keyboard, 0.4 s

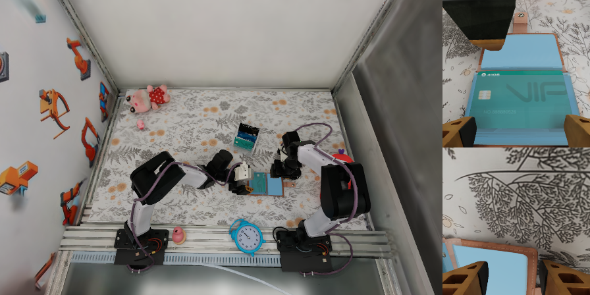R 237 931 373, -16 99 -1, 99 16 -4, 39. L 111 920 348, 88 48 -3, -3 1 -100, 66. Camera 946, -1 87 48, 100 1 0

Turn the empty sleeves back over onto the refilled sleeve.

R> a4 r17
